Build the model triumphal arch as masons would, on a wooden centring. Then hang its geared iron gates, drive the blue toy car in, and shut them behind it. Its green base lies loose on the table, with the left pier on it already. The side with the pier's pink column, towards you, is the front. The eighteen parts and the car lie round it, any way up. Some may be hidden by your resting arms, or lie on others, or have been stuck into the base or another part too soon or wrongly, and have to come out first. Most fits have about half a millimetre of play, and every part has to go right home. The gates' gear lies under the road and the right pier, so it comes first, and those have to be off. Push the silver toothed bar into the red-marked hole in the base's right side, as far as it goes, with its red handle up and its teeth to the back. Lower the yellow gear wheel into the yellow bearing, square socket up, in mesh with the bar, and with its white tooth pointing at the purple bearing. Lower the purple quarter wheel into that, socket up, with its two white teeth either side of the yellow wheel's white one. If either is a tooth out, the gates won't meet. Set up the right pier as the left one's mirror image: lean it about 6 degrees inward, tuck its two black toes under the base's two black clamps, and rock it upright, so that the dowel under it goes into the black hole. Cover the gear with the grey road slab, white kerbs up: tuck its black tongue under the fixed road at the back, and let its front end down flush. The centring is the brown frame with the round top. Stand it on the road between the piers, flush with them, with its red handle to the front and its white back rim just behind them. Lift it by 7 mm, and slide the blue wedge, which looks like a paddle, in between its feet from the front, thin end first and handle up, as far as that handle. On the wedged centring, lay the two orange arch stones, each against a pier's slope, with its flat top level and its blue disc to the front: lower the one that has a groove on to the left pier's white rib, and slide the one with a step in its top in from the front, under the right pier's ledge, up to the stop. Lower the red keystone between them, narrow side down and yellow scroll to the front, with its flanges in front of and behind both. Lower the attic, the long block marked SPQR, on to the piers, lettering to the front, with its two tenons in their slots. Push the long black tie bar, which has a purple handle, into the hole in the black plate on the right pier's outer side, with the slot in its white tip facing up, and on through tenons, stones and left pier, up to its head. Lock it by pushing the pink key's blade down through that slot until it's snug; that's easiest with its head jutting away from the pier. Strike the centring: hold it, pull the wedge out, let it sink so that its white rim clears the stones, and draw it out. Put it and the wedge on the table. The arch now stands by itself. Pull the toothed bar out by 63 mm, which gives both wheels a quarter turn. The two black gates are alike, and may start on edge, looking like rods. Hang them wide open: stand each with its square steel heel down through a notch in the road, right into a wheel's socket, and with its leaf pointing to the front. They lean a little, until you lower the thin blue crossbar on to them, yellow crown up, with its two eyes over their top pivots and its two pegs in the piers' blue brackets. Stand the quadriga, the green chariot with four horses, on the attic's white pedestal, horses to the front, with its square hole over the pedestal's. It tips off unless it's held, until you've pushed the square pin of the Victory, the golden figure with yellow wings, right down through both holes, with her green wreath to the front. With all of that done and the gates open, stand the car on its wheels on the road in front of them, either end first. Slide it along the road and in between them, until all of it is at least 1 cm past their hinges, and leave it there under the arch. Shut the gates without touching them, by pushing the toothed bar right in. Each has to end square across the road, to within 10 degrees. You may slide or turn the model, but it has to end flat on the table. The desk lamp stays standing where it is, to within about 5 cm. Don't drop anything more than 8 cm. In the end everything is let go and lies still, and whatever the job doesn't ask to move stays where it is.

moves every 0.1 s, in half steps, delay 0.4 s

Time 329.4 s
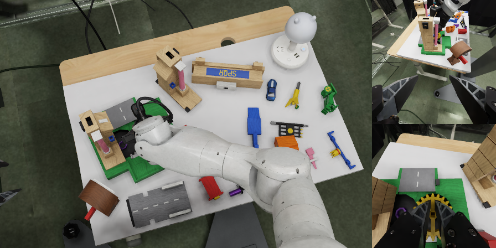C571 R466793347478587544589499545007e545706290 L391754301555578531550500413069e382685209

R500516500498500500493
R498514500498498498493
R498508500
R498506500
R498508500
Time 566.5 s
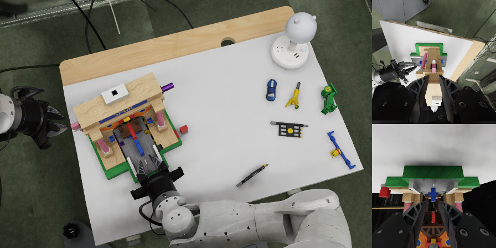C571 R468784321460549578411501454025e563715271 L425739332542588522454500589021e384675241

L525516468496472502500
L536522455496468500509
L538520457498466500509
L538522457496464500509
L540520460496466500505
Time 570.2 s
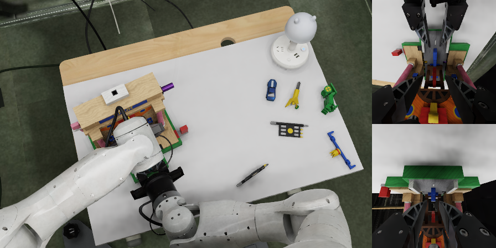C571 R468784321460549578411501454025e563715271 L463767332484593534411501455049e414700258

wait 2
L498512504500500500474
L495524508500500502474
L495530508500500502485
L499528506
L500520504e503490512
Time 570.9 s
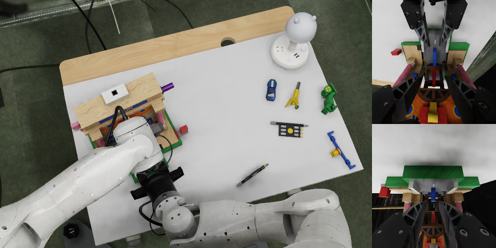C571 R468784321460549578411501454025e563715271 L462768332484593534411501455044e414699258

L500516504e503488514
L497512508
L499512506
L502512504
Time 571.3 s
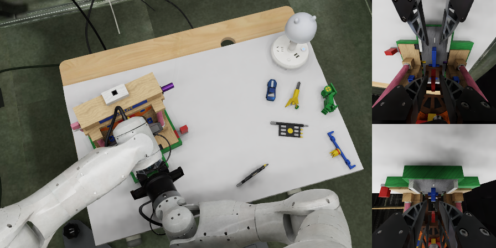C571 R468784321460549578411501454025e563715271 L461773334484593534411501455024e415700258

L500514504
L500516502
L502512502e505494509
L504506500498500502476e503492510
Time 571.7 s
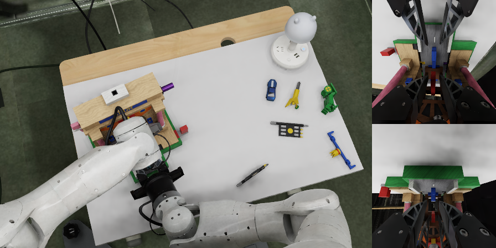C571 R468784321460549578411501454025e563715271 L461775335483593534411501455024e415699260

L502498502500500502476
L502498500500500500489
L500498500500500500491
L500498500500502500491
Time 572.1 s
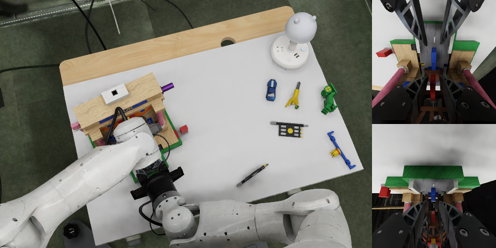C571 R468784321460549578411501454025e563715271 L460778336483593533411500455011e416698260

L500498500500502500491
hold
hold
hold
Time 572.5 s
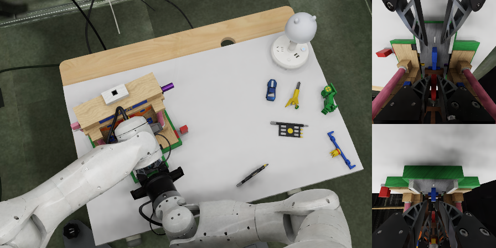C571 R468784321460549578411501454025e563715271 L460778336483593533411500455010e416698261

hold
R500500500500500500524
R498500500500500500524
R498500500500500500514
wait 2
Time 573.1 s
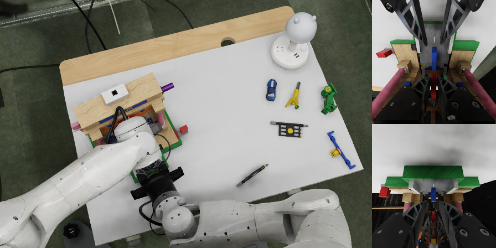C571 R468784321460549578411501454035e563715271 L460778336483593533411500455010e416698261

hold
R495508510500500500476
R490514519500502500476
R488514525500502500487
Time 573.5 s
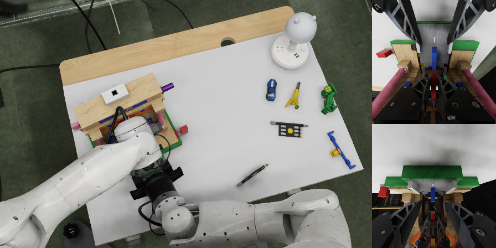C571 R468784321460549578411501454049e562715271 L460778336483593533411500455010e416698261

R486512523
R490508517
R493506513
R493506511
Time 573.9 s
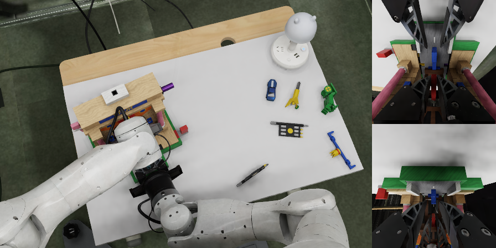C571 R467786323461549578411501455027e561716272 L460778336483593533411500455010e416698261

R493506511
R493504511
R495504508
R497504508
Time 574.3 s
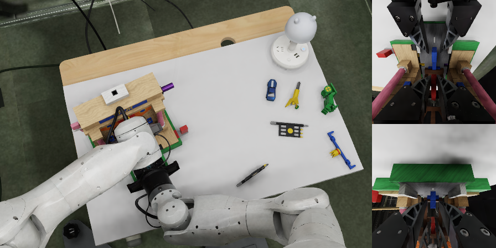C571 R465788327461549578411501455026e558716272 L461778336483593533411500455010e416698261

R495504510
R495504510
R497500506500502502474
R500500502500502502474
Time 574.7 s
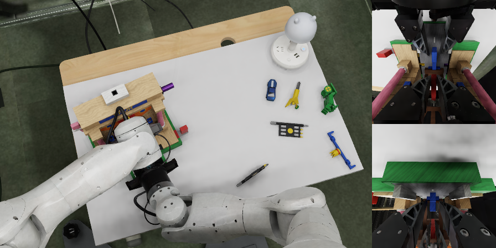C571 R464789328461549578411501455026e556716273 L461778336483593533411500455010e416698261

R500500500500500500487
R500500500500500500489
R500500500500500500489
R500500500500500500489
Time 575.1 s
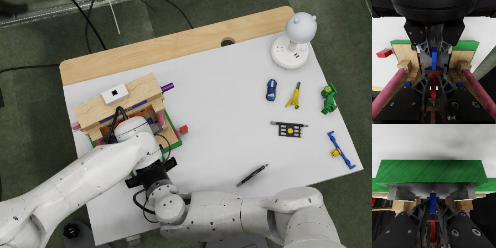C571 R464790330461549578411501455012e555717273 L461778336483593533411500455010e416698261

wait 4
R502502498 L500500502
R502502496 L500498504
R503502494 L498498504
R505502492 L497496506
R505502490 L497496506
R507502489 L497496506
R505502492 L497498506
R504502496 L497498506
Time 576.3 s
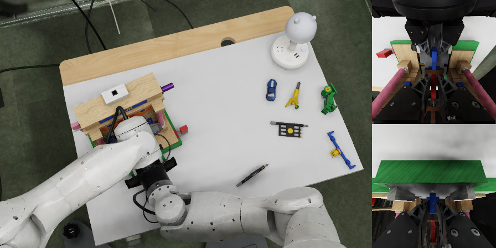C571 R464790329461549578411501455012e555717273 L461778336483593533410500456010e416698261

R502502496 L497498506
R502502496 L498498504
R502502496 L500498504
R502502498 L500498504
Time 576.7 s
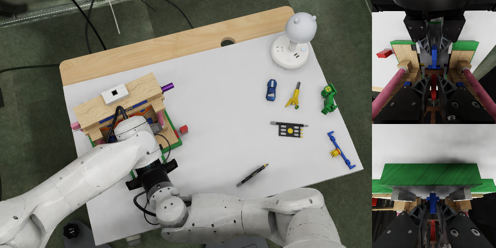C571 R464790328461548578411501455012e556717272 L460778336483593533410500456010e416698261

R502502498 L498498504e497492506
L500498504
L500498504
L500498504
L500498504
L500498502
L500498502
hold
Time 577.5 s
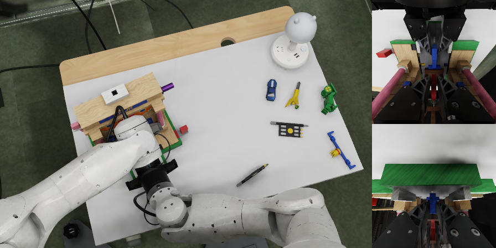C571 R464790328461548578411500455012e556717272 L460778336483593533410500455010e416697262

hold
R507502489
R512502477
R515502471
R515502471
R515502471
R515502471
R515496473496500498490
R514490475492500495490
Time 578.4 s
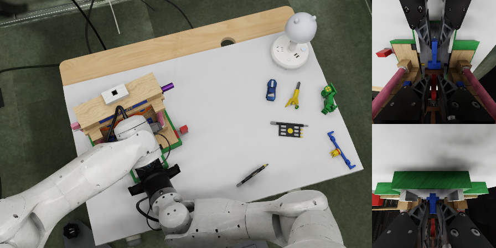C571 R466790324461548578411500455012e558717271 L460778336483593533411500455010e416697262

R512484481488500495490
R509480485486500495490
R509478491487500493490
R507478493487500493490
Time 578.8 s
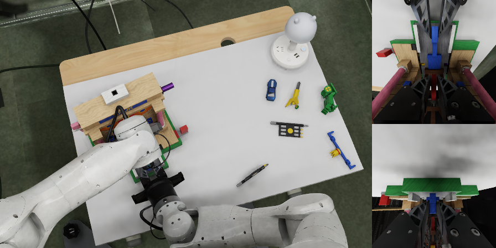C571 R469789319461550577411501455012e561716270 L460778336483593533411500455010e416697262

R507478493488502495490
R507480491490502495490
R507480491492500495490
R507480491492500497490
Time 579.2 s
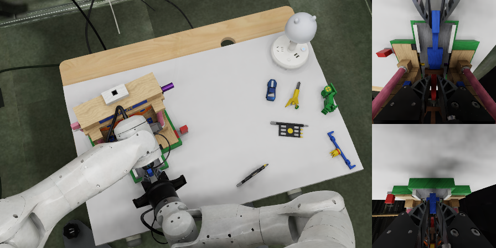C571 R471786314464560572411501454012e565714271 L460778336483593533411500455010e416697262

R507468495492498497490
R504456500492498497490
R516448483500486502490
R528448458505474507490
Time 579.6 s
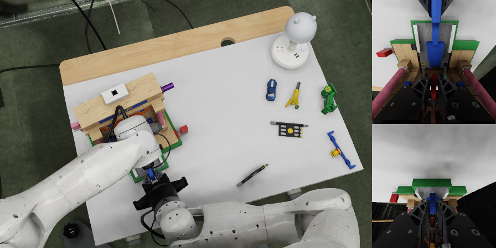C571 R472783311467567567411501455012e568713272 L460778336483593533411500455010e416697262

R541462444506468505490
R541468448507468507490
R529482473506480505490
R522490480506480503490
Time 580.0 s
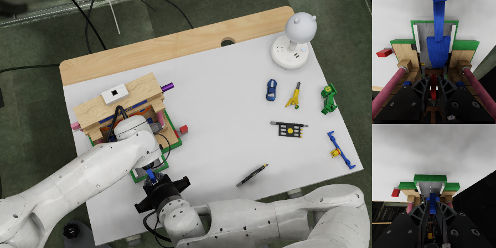C571 R475774305459568561416498445012e576708273 L460778336483593533411500455010e416697262

R509486469507470509490
R505500470507466509490e533468493
R498512484509466507490
R482528494509468507490
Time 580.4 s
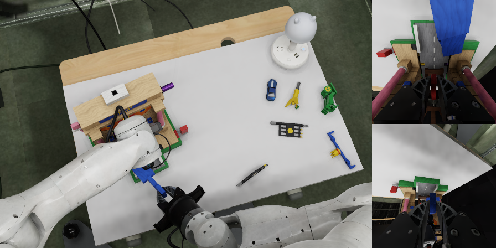C571 R480770296445564554429497430012e588699272 L460778336483593533411500455010e416697262

R470538501509466509490
R457544512509468509490
R450548517509470507490
R456532516507478507490
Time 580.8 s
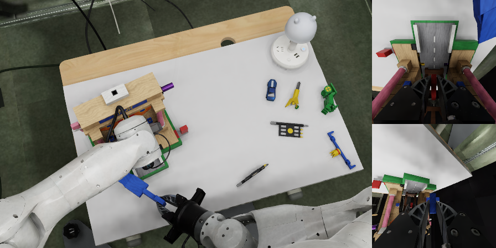C571 R479771290431559542446497416012e591695272 L460778336483593533411500455010e416697262

R464528515505484507490
R469530509503486506490
R473528509504490504490
R477518506504492502490
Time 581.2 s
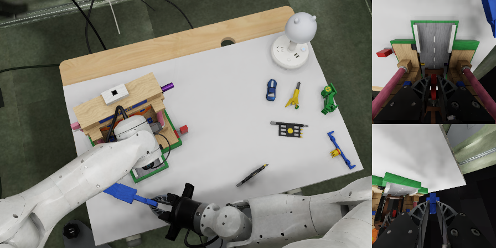C571 R471782291420553527468499405012e585699275 L460778336483593533411500455010e416697262

R484514502
R490512503
R492512503
R492512501
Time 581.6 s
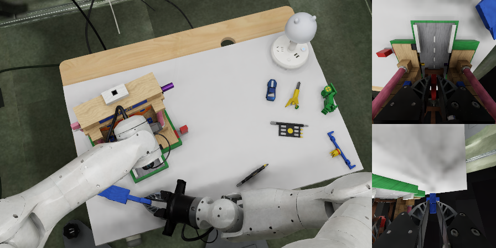C571 R468788292417551522474500403012e580702277 L460778336483593533411500455010e416697262

R492508499
R492508499
R494508499
R494508501
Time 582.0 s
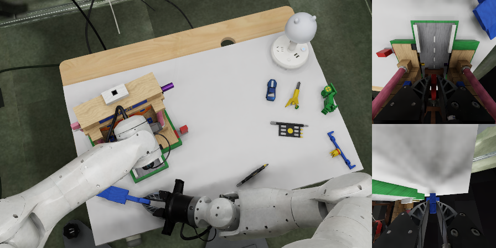C571 R467791292417551522475501403012e578704277 L460778336483593533411500455010e416697262

R492502499
R492498499
R494496501
R494496501
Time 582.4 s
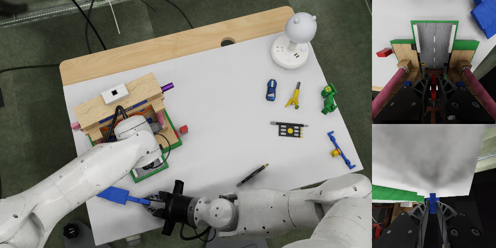C571 R467793292416551522475501403012e577705277 L460778336483593533411500455010e416697262

R494496501
R494496501
R494496501
R494496501
R496496502
R498498504
R498498504
R498498502
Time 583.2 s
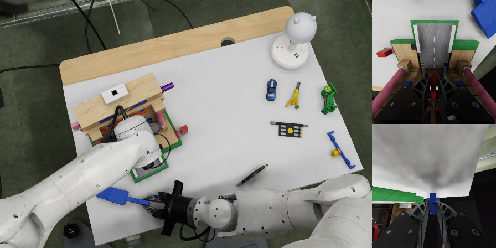C571 R467794292416550521476501403012e576706277 L460778336483593533411500455010e416697262

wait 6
R500504502
R500508502
R500512500498498498490
R500514498
R500512500
R500510500
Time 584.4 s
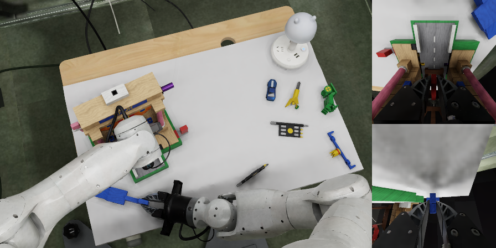C571 R466794292416550522476501403012e575706277 L460778336483593533411500455010e416697262

R500506498498500500514
R502506496498500500513
R502504496500500500510
R502504498
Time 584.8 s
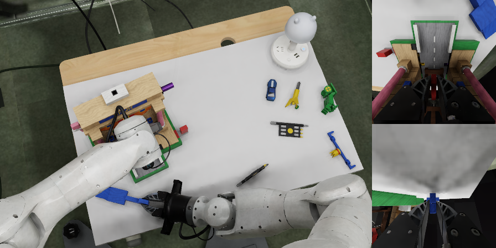C571 R466796293416551521477501403012e574706277 L460778336483593533411500455010e416697262

hold
hold
hold
hold
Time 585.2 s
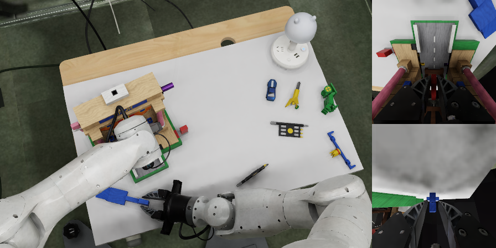C571 R466796292416550520477500403023e574707277 L460778336483593533411500455010e416697262

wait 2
R515492495 L500504500
R529484491 L500508500
R551474495496504500500 L498510500
R564466498492508499500 L500512498
R554476503494508499500 L502512496
R545482516486514499500 L503512492
R542478526474524500500 L505512490
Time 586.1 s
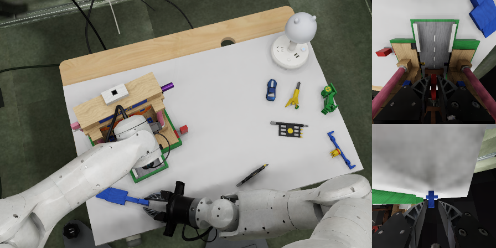C571 R469794291416550520477500403023e577705276 L460778337483593534411500455010e416697262

R543474530472526501500 L505512488
R545476530472524501500 L505512488
R545478530472526501500 L505512488e498494504
R545476532472526501500 L505512488e497492506
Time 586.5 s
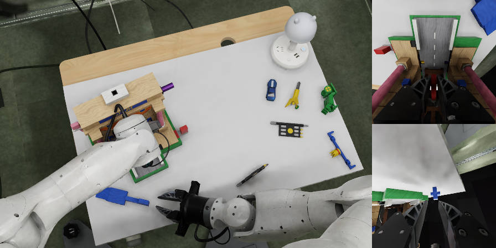C571 R478789292418552523468490406023e586699275 L460778338483592535411500455010e416697262

R544476528472524501500 L505512488
R543474530472526501500 L505512488
R543474532472526501500 L505512488
R543474532474524502500 L505512488
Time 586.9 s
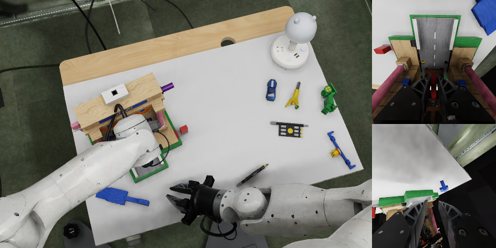C571 R487784299422557526449468420023e593692274 L459778338482592534411500455010e416696263

R543474532474524502500 L505510488
R543472532472526501500 L503510488
R543472534474526502500 L503508490
R541472534474524502500 L503508490
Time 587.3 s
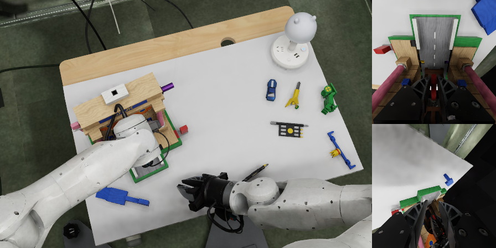C571 R494780304426561528438453437023e597686273 L459778338483592535411500455010e416695263

R541474532472524501500 L503508490
R541470534474526502500 L503508490
R543472534474526502500 L503508490
R543472534474526500500 L501506492
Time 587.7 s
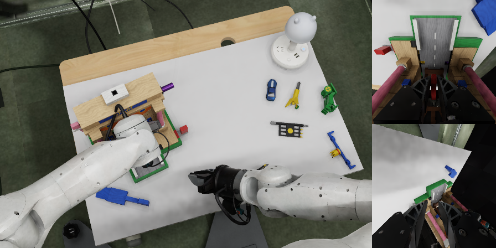C571 R502775310430566528429441461023e601679271 L460778338483592534411500455010e416695263

R543472536474526500500 L500502496e497492506
R541470534474524502500 Le497490506
R543472534474524502500 L496498502
R543472536474526502500
